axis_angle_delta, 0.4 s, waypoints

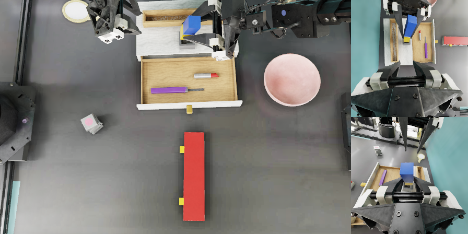R 212 -4 111, 3 93 -37, 98 4 18, 26. L 211 111 147, 2 -50 -86, -100 -5 0, 43. Camera -164 -9 804, 23 4 -97, 3 -100 -4

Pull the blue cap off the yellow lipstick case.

right position: 0.3 0.0 -1.1; rotation: 0.51 -0.05 -0.86 0.1; gripper: 1.5
left rotation: -0.77 0.31 0.56 0.1; gripper: 4.4
